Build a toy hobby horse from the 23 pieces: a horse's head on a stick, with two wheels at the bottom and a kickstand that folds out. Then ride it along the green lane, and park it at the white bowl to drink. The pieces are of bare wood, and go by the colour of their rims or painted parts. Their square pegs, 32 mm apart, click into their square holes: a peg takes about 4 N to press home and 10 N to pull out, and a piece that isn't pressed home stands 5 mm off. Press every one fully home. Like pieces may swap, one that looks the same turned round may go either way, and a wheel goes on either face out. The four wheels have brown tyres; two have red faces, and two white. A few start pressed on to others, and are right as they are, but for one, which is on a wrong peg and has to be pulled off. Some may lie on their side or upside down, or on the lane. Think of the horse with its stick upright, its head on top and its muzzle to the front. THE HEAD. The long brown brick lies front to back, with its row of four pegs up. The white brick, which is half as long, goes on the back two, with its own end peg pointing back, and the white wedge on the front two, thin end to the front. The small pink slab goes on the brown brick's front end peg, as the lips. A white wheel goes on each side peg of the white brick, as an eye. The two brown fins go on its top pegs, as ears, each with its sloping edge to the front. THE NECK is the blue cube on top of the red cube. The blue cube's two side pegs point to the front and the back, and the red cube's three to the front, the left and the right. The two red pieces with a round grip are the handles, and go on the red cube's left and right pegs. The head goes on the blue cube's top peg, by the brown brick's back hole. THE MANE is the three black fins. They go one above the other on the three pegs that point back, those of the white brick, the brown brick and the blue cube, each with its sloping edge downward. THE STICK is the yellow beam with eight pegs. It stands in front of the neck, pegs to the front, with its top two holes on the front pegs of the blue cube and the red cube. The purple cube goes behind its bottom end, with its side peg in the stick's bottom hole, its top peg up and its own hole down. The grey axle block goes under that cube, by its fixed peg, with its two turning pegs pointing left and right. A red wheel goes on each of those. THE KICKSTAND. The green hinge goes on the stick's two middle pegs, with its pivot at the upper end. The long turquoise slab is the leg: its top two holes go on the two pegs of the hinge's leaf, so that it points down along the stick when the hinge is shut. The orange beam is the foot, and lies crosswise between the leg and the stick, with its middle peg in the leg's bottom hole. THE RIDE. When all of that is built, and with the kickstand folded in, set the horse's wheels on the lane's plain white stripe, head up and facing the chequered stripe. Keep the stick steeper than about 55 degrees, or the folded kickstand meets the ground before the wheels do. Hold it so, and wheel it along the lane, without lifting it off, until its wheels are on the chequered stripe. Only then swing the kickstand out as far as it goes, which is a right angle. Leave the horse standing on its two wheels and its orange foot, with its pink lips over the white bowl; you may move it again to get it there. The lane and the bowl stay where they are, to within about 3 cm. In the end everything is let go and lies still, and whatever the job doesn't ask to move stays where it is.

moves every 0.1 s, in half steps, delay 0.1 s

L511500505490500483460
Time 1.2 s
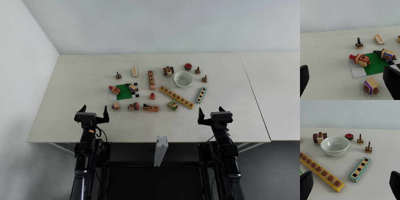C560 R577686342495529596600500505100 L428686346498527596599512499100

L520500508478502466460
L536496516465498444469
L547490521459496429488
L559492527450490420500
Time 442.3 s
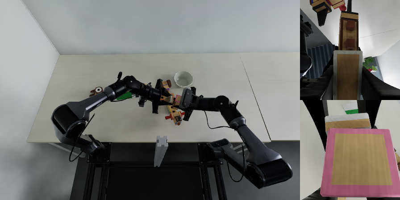C560 R533678345435566537529477593031 L525668344583556500516477596031

R493496497 L506498505
R493494497 L506500508
R492494496500496503490 L506502513
R491492494501496504490 L506504515
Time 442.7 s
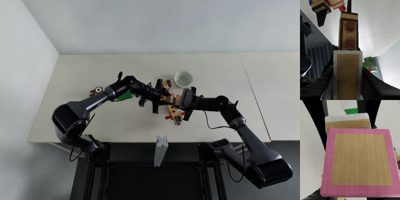C560 R533678345436567538530477593031 L525668344583556500516477596031

R491492494 L507504517
R492492496 L506502513
R492492496 L505502511
R494492495 L503504508
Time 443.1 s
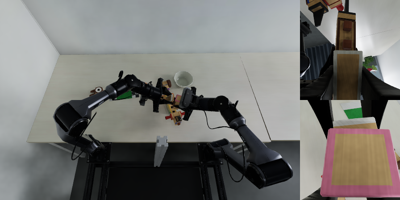C560 R533678346435566538530477592031 L526668346583555499517477596031

R494494495 L501504509
R494494495 L501504509
R495494496 L501504509
R495494496 L501504509
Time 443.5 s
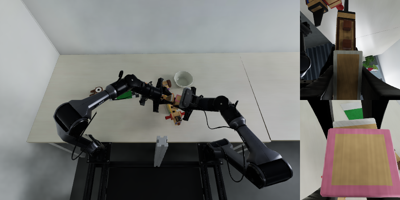C560 R532678346435566538530477592031 L526668346583555499517476596031

R495494496 L501504509
R495494496 L505504507500502497490
R495496496 L508504501501508494490
R494496499 L509504499500514493490
R494496499 L509502496496516491490
R494496499 L513502494495518489490
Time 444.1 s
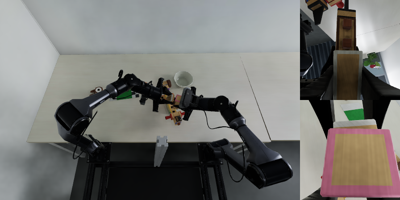C560 R532678346435566538530476592031 L527668346585553495521476595031

R496496501497500502490 L513500491495520489490
R491492501498500504490 L521496478493522490490
R486486500497500507490 L532492462492526489490
R483484500499500508490 L532490458491520494490
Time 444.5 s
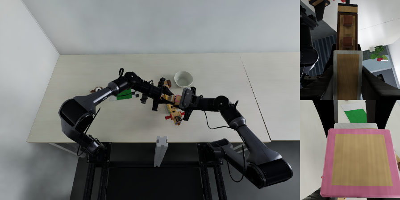C560 R532678345435566538529476593031 L528668345587548486529476593031

R481482501499498508490 L528488456493516500490
R481478501500498510490 L525488455489510498490
R481478501500498510490 L527488451484506494490
R481480501501498509490 L525492455488512486490
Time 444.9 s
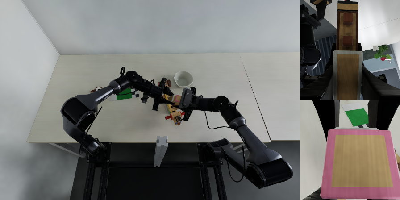C560 R532678345435566537530477593031 L529669345586549484530477593031

R481478504501498509490 L524494461493518480490
R482476506501500509490 L525488460500522486490
R481476504501500509490 L525486460503524493490
R485482503500500507490 L516490471500514500490
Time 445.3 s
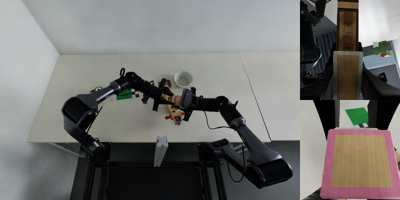C560 R533678345435566538530477593031 L529669345588545483530476592031

R493488500501500504490 L507492485497502502490
R497494500500500503490 L497496492498500501490
R500498500500500500490 L488498504501498502490
L490498503
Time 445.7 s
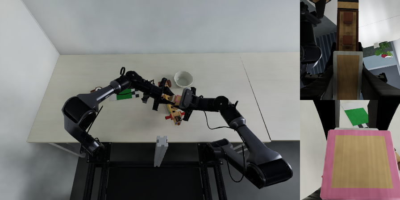C560 R532678345435566537530477593031 L529669345587546482531477592031

L491498501
R501496502 L492498503
R502496503 L492498503
R502498503 L493498500
L494498499
R502498503 L496498501
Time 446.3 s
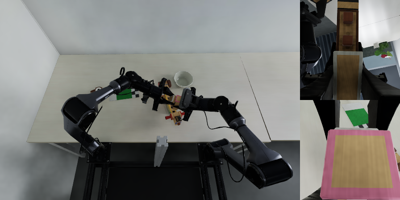C560 R532678345435566537530477593031 L529669344587546483531477592031

L496500501
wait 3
L498500501500502500521
L498502501500502500521
L498502501501502502517
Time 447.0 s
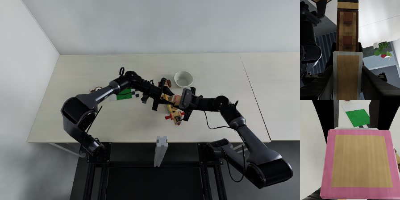C560 R532677345434566537529477593031 L528668345587546483530477592049

L504500495
L504498495
L505496497
L505496497
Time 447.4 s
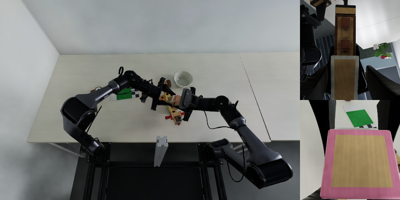C560 R532677345434566537529477593031 L527669345587547483531476592051

L496490498
L486484500499500498500
L460476509502498499500
L435468519503498500500
L416504547523498511500
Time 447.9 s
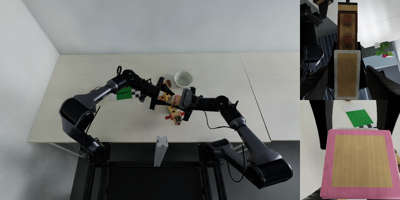C560 R532677345434566537529477593031 L523666346587546483531475592051

L409544569538500522500
L401572585554504531500
L394584592557506536500
L385588594558510540524
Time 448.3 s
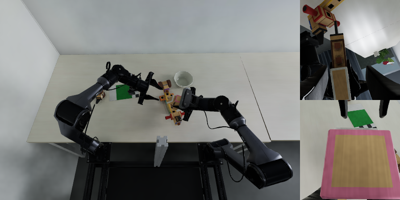C560 R532677345434566537529477593031 L509672356581558491536462585051

L380588593557512543524
L370586587554516545511
L364582582551518547500
L358576574545522549500
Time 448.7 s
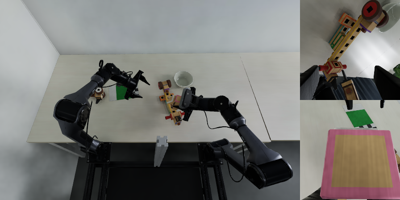C560 R532677345434566537529477593031 L487686371564577508556447564074

L354570567543524550500
L346564560540528553500
L343560555537530555500
L339554546531534557500
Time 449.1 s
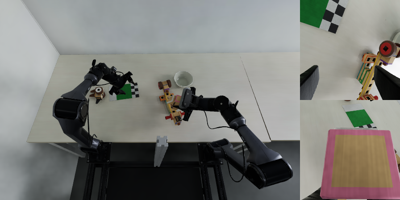C560 R532677345434566537529477593031 L463696381543589518578454542074

L337550540526536558500
L337542530521538557500
L340538523518538556500
L356530514513536550500
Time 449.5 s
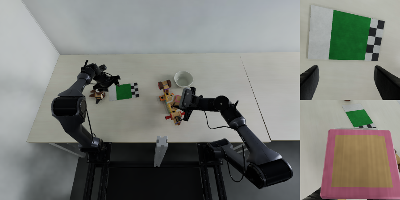C560 R532677345434566537529477593031 L441702386522595522594473521074

L372524510510532545500
L399518506505526535500
L420514505504522529500
L451510503503512518500
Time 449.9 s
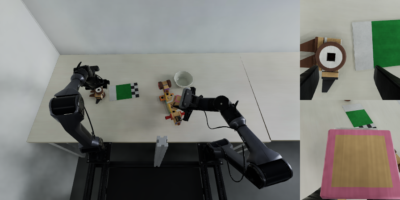C560 R532677345434566537529477593031 L422705387505597524600494503074

L475508503501506509500
L488506504
L492506503
L492504503
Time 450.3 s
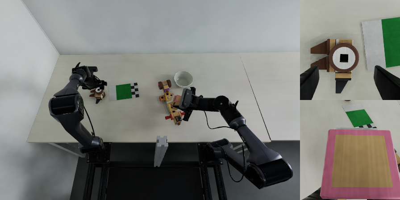C560 R532677345434566537529477593031 L418706387501597524600499498074

L492504503
L494504502
L496502501
hold
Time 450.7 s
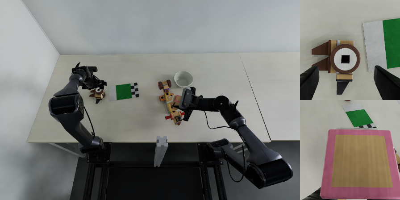C560 R532677345434566537529477593031 L417706387501597525600499499074

hold
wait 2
L501516504502502503500
L500530510503504505500
L500542514
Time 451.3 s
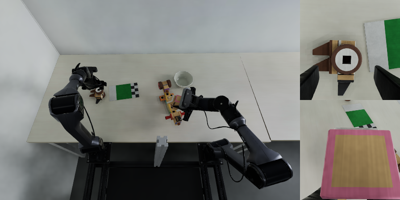C560 R532677345434566537529477593031 L416708387500597526600501498074

L502546516
L504542517
L506538515
L506528513
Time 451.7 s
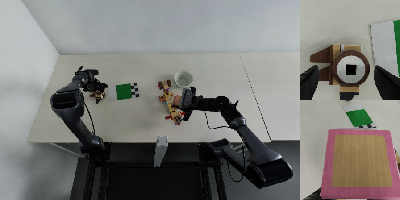C560 R532677345434566537529477593031 L416716390499597526600502498074

L509520509
L508510504
L508504504
L508500501
